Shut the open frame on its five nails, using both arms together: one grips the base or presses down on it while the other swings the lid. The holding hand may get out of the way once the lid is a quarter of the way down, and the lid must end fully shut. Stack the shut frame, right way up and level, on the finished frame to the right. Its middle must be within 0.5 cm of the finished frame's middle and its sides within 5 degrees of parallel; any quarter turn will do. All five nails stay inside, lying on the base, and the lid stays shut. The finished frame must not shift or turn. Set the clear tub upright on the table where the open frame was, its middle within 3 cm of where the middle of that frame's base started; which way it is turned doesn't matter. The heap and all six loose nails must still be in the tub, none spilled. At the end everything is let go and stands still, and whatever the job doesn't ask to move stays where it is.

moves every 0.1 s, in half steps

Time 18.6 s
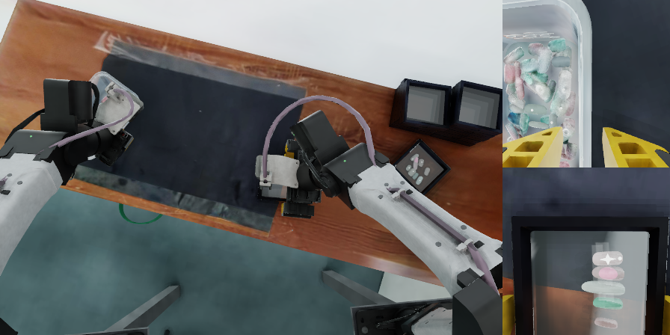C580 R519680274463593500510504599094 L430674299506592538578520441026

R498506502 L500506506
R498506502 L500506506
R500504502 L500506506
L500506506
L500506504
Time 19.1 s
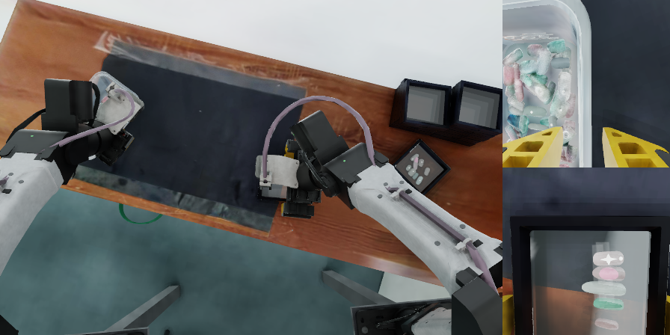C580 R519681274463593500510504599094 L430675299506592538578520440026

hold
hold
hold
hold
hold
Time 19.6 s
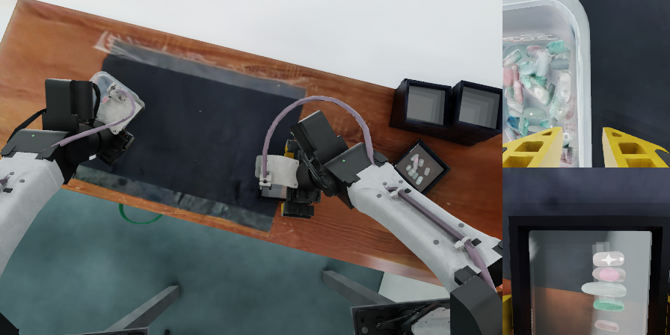C580 R519681274463593500510504599094 L430675299506592538577520440026

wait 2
R496500500500502500495 L500498500500500500495
R496498500500502500495 L500498500500500500495
R498498500500502500491 L500498500500500500491
R500498500500500500491 L500498500500500500491
R500498500500500500491 L500498500500500500492
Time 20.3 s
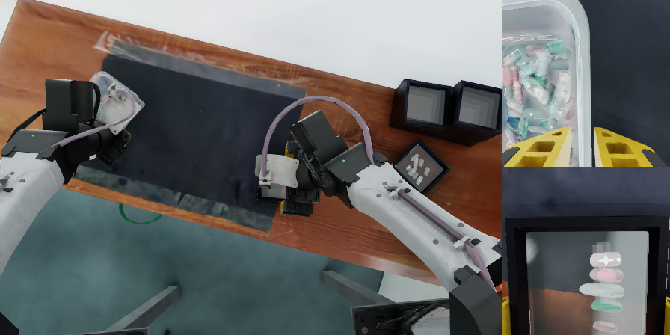C580 R519681275463593500511505599087 L430675299506592538577520440013

R500498500500500500495 L500498502500500500494
R500498500500500500495 L500498502500500500495
R500498500500500500495 L500498502500500500495
R500498500500500500506 L500498502500500500495
hold
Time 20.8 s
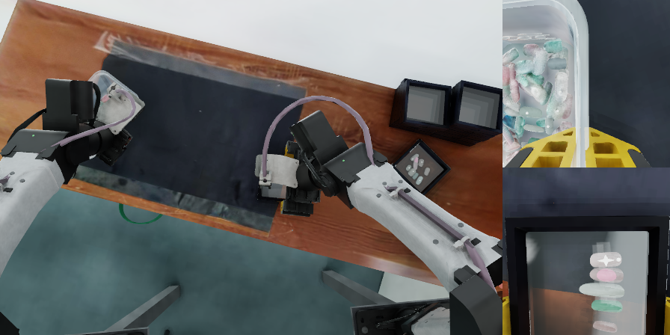C580 R519681275463593500511505599087 L430676299506592538577520440001

hold
hold
R493460511506500504500 L501454512510500499506
R485420521515500509500 L501408522518500499500
R485396523515500509500 L501390520518500499500
R484378527519500511500 L501378520520500499500
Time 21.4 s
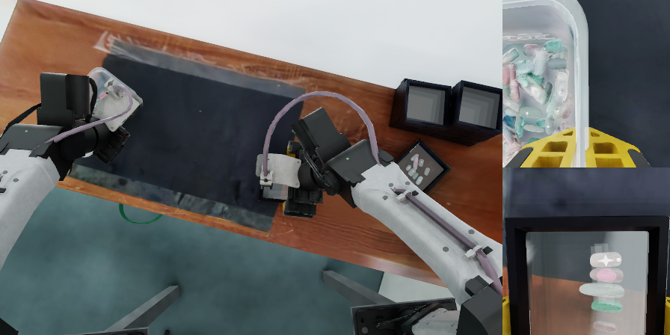C580 R520675274464593499511506599087 L430670300506592538577520439002

R484394527519500511500 L501392516518500499500
R487418521515500509500 L501414514516500499500
R491444515511500507500 L499438510514500499500
R491456515511500507500 L500450506512500499500
R491468513508500505500 L500466502508500499500
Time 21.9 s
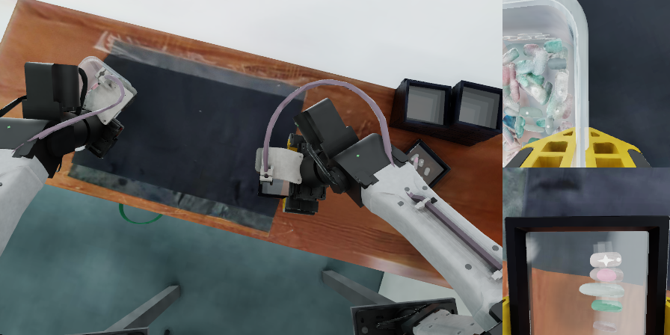C580 R519668275462593501511504599087 L430664301506592540577521440002

R493478509506500504500 L500476500506500500500
R495484508506500504500 L500484498504500500500
R496490506504500502500 L500490498
R496494504 L500496496502500500500
R498498502502500500500 L500502494500500500500
R498504500 L499508492
R500508500500500500500 L499514492498500500500
R502512498498500498500 L499518490
R502512496 L499514492
R502508496 L499512492
R502506496 L500510494
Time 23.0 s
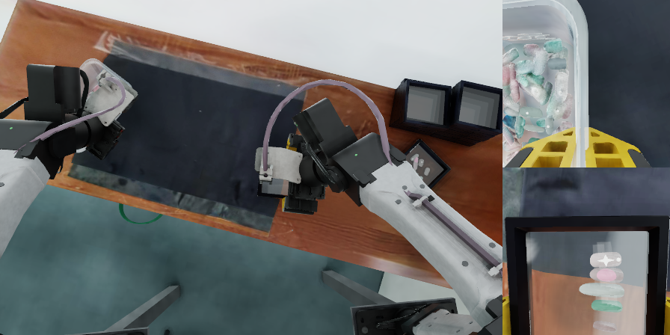C580 R519669275463593500511504599087 L430665301506592539577521440002

R502504498 L500508494
R502504498 L500510494
R502504498 L500508494
R502504498 L500508494
R502504496 L500508494
R502504498 L500508494
R502504498 L500508494
L500508494
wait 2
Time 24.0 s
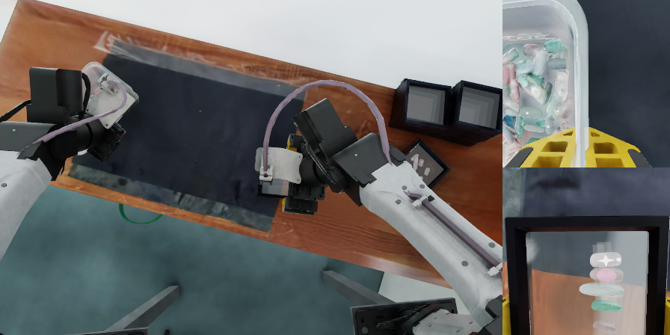C580 R519669275463593500511504599087 L430666300506592539577520440002

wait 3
L500496500
L500496500
L500496500
L500496500
L500496502
R510482503506502504500 L510474499506504500500
R522466505510508505500 L522452497510508499500
R548462505508516505500 L545454487510516499500
R573456511510524505500 L565456478510522499500
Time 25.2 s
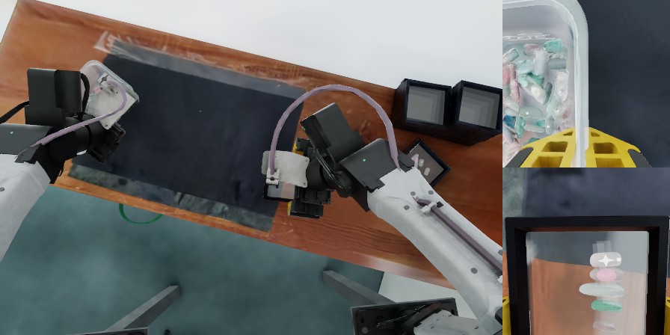C580 R524669274463593502515504599087 L432664299507591540575522438002

R575462513508526503500 L574468473508526499500
R576470505506526502500 L580478473504528500500
R580474503504526502500 L580480473504528500500
R590474502502530500500 L586476470506530500500
R568474503504522502500 L569474475506524500500
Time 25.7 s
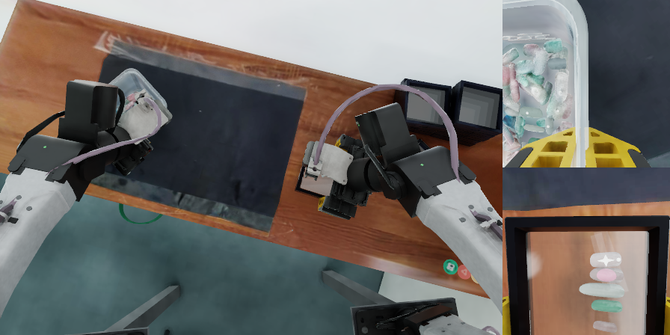C580 R540667275464593508533504594087 L446664294513592538564522426002

R566474504506522502500 L571474475506526498500
R574474503506522502500 L575474475506528498500
R586474502506526502500 L586476468506532498500
R562476502506518502500 L570476473506524498500
R560476500506516502500 L571482475504524500500
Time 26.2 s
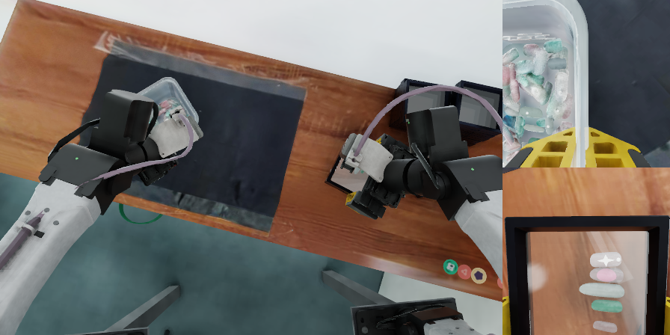C580 R555665275466593514549505587087 L459664289519591535551522417002

R568476501506518500500 L577486479502526500500
R584474502506524500500 L591490478500532500500
R560474502508516501500 L573490487500524500500
R556474502508514501500 L573490487502524500500
R558474504508514501500 L579488483502526500500
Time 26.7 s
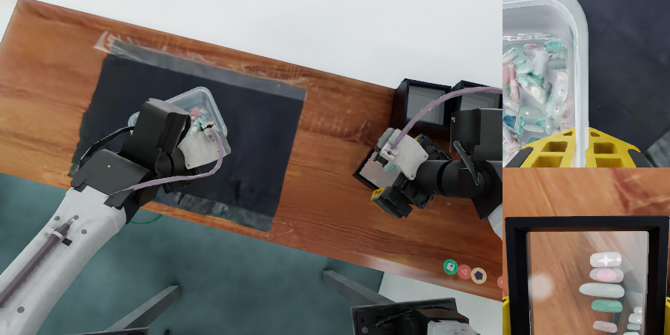C580 R569664276469593519562504578087 L471664285524592532537521410002

R571472507510518501500 L595486476502532498500
R547472509510510501500 L573484483502524498500
R538484505508506501500 L573486481502524498500
R538498503506506502500 L579486479502526500500
R550510503502510502500 L596486472502532500500
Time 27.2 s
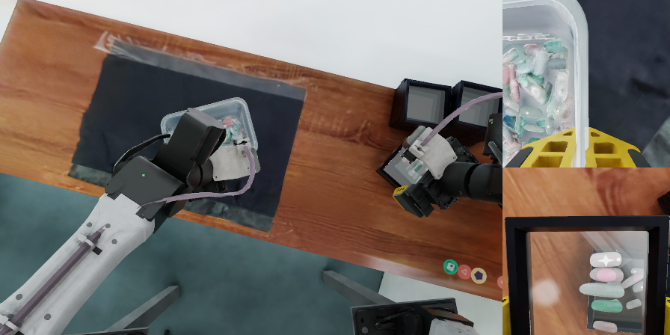C580 R580664276472593523571504571087 L485664281529592528522522405002

R532510502500506502500 L575488479500526498500
R524510498500504504500 L573488479500524498500
R522506499504504502500 L578488475502526498500
R528506498504506502500 L594488468502530498500
R522506499 L597492457502532498500
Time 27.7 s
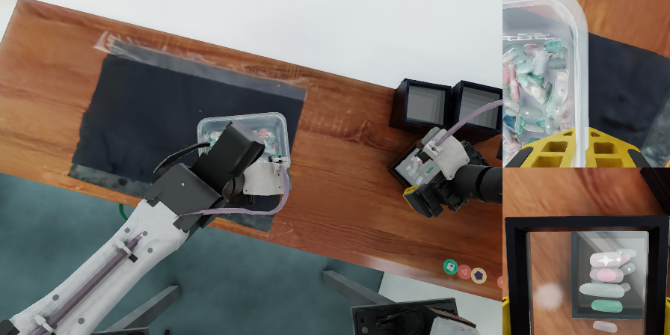C580 R586667275473593524575504566087 L499664276533592522506522403002

R516502499 L586494460502530498500
R510502499 L572496465500526498500
R506498500 L553492476502518498500
R504498502 L541498477500514500500
R500496502 L535502478500512500500
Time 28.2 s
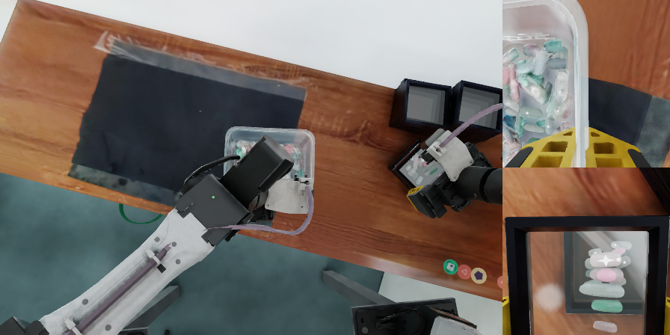C580 R588668275474594524575504566087 L508665270536592518494521402002

R500496502 L534506476500510500500
R500494502 L530508476500510500500
R500494502 L529508478500508500500
R500494502 L523510480498508500500
R500496502 L519514479498506502500
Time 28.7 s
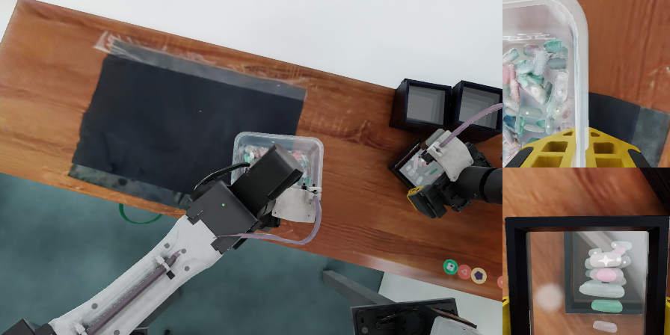C580 R588668275474593524575504566087 L511666267536592517490522403002

R500496502 L519516479498506502500
R500496502 L516518475496506502500
R500496502 L513518479496506502500
R500496502 L511518483496504502500
R500496502 L511514485
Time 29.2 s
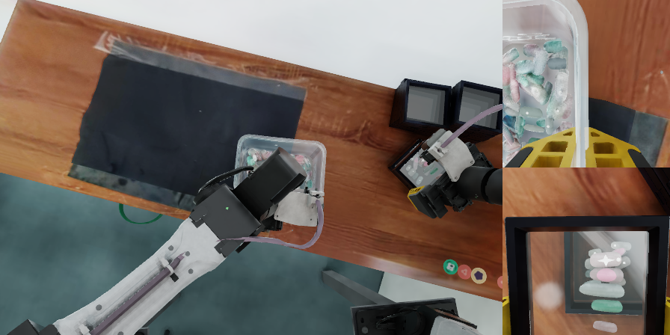C580 R588668275473593524575505566087 L512667266536592516489521403002

R500496502 L511514485
L511512485
L511512485
L511512485
L511512485
L511512485
L509510487
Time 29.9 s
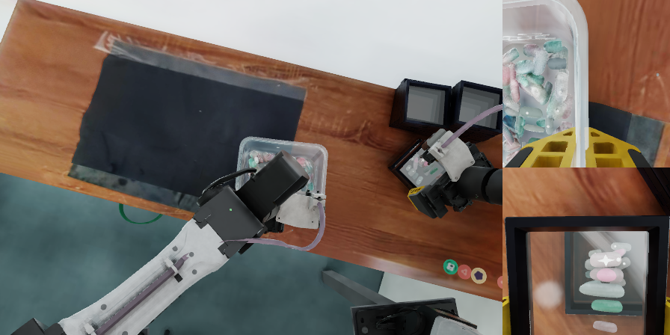C580 R588668275472593524574505567087 L512668265536592515487521403002

L506504494
L502502498
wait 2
R505498514504502500500 L500506500
R512496525506502498500 L500514500
R516500535506502498500 L500522498
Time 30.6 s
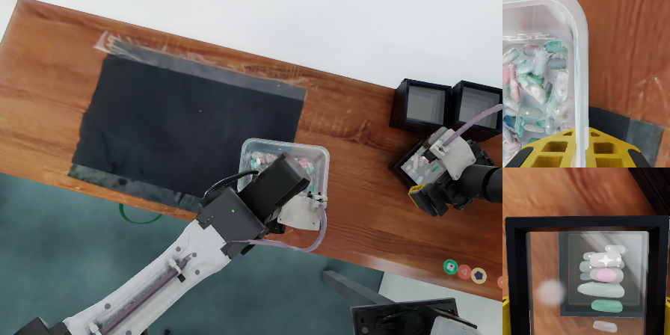C580 R589668277473593526575503566087 L513669265537592515487521403002

R521506539506500498500 L498528498
R521510541 L498530498
R518512535 L498530498
R511514519500500500500 L498520498
R505514510498500500500 L498512498
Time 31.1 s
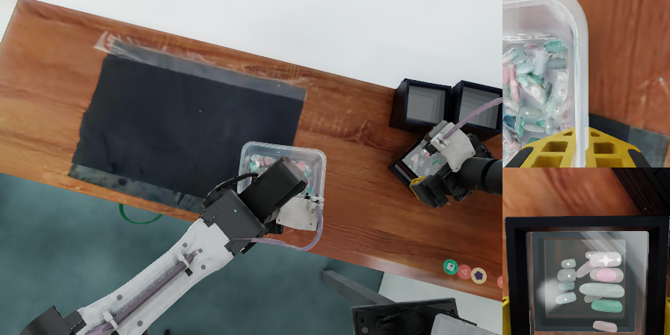C580 R591671281473592527575502566087 L513674265536592514487520403002

R502512504498500500500 L500506498
R500514500496500502500
R498518496 L500504498
R498522494494500502500 L500504498
R498522494
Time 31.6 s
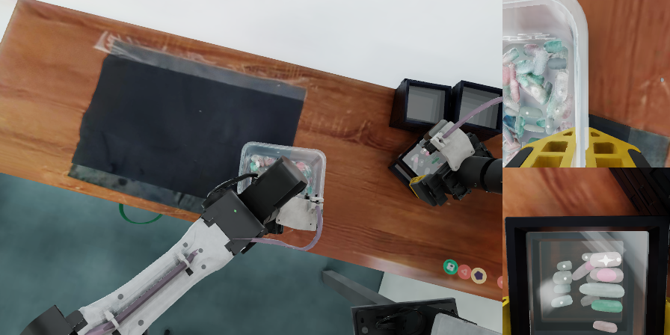C580 R592672281473592527575502566087 L513675265536592514487520403002

R497526490494500502500
R497522490
R497518490
R495516492
R495516492
R495516492
R495514492
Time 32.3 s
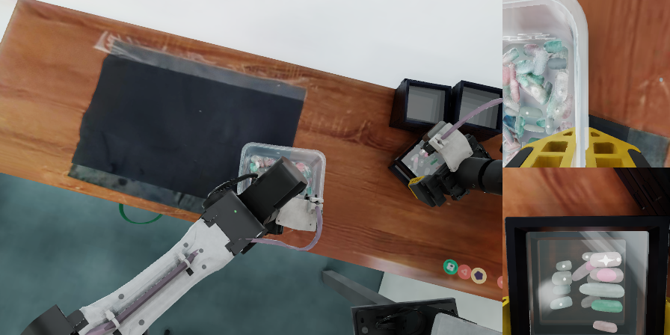C580 R592674281473592527575503566087 L513675264536592514487520403002

R495514492
R498512494
R498510496
R498510496
R498508496
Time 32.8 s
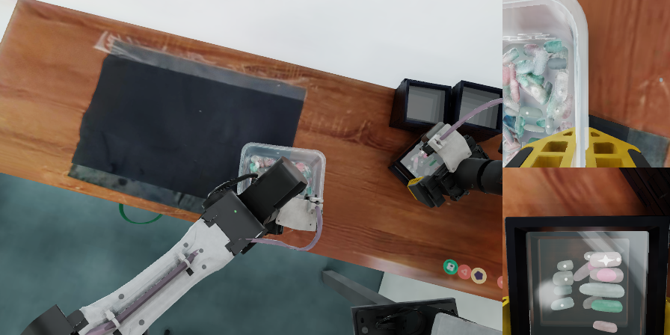C580 R592675281473593526575504566087 L513675264536592514487520403002

R498508496
R498506496
R498506496
R498506496
R498506496
R498506496
R498504496
R498504498
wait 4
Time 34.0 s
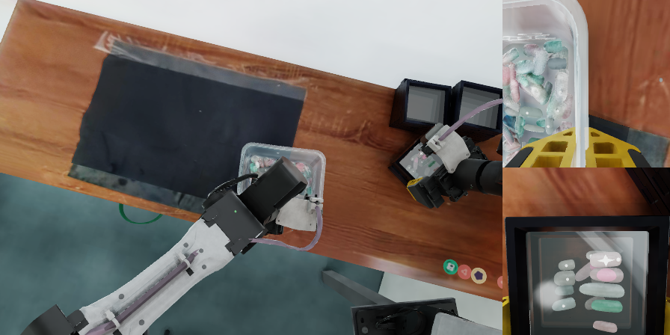C580 R591675280472593525575504566087 L513675264536592514487520403002

R500500500500498500514 L500500502500500500535
R500500500500498500508 L500500502500500500535
R500500500500500500505 L500500500500500500519
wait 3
R500492502502500498500 L504470504504500496500
R500484504506500498500 L508440505507500491500
R502476506508500495500 L515412509511500487500
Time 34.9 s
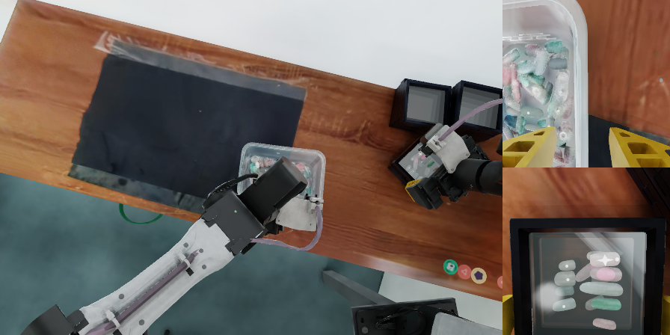C580 R591675280472593525575504566094 L513675264536592514487520403036

R502476506508500495500 L515410509511500487500
R502470506512500495500 L514384505513500487500
R502466504512500495500 L510370497511500487500
R500456502516500493500 L510366493511500487500
R500450500518500493500 L510368495513500487500
